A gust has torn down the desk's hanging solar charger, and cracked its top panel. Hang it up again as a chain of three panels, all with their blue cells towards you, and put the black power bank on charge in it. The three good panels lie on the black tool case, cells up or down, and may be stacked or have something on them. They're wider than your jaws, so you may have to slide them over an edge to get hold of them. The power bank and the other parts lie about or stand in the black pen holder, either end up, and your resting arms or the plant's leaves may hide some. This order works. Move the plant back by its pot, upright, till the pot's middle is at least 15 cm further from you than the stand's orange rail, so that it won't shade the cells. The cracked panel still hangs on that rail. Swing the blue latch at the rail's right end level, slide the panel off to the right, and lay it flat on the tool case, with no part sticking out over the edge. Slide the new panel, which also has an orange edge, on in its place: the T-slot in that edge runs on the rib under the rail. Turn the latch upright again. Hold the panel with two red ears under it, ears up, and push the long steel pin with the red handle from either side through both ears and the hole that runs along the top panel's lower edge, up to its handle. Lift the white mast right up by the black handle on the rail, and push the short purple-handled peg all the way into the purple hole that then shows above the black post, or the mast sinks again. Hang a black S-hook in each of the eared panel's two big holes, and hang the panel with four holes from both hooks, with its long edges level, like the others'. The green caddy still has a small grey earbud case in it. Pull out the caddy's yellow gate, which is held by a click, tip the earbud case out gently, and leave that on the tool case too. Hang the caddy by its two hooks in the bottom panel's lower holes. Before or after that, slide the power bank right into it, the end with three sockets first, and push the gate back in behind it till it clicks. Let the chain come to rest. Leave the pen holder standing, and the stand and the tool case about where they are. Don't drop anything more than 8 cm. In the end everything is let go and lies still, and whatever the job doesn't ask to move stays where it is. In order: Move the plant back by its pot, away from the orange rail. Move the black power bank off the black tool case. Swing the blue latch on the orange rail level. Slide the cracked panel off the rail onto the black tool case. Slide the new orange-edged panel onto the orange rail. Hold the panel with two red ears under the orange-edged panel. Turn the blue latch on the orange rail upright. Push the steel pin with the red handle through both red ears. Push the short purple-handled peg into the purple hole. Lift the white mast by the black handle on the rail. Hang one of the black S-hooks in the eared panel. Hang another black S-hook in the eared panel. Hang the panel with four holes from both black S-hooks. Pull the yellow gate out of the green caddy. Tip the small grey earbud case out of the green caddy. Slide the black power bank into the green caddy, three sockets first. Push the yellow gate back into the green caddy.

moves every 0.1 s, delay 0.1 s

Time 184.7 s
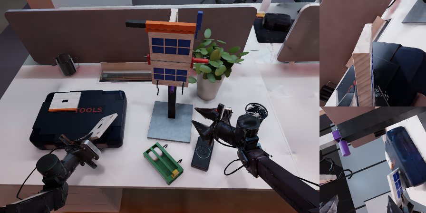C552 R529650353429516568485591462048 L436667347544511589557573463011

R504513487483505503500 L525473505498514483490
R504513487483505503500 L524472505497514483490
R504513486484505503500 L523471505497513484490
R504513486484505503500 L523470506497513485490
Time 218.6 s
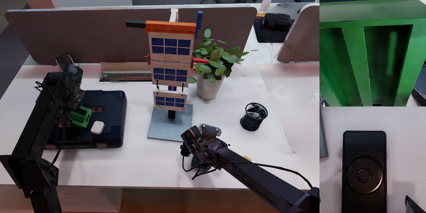C552 R539686335518586548594500465085 L407659367459588523518483597078

L493498499
L497501499
L498501500
L496501500
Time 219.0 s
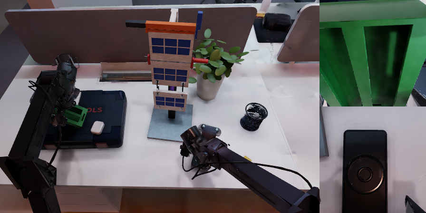C552 R539686335518586547594500465085 L404657367459588523518483597078

L494501500
L495501500
L499502500
L501504500
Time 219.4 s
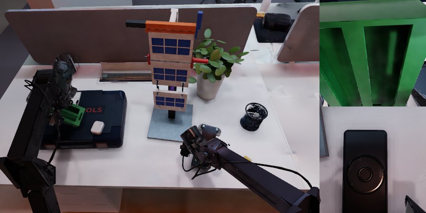C552 R539686335518586547594500465085 L401656367459588523518483597078

L502504500
L502504500
L502504500
L502504500
L501503500
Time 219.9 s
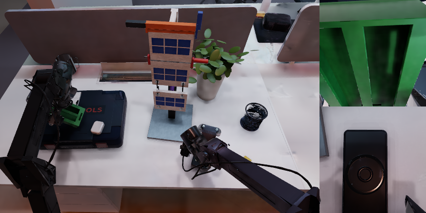C552 R539686335518586547594500465085 L402656367459588523519484597078

hold
hold
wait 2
R502512506
R504521511499501500500
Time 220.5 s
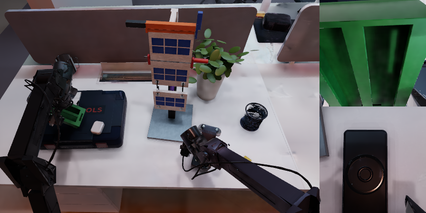C552 R538687336518586547594500465085 L402657367460589522519484597078

R504523513
R503513509
R501510506
R501512505
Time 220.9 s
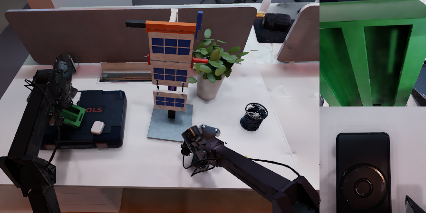C552 R540693339519587546593500463085 L402657367460589522519484597078

R502514504
R502511504
R501508504
R502508503
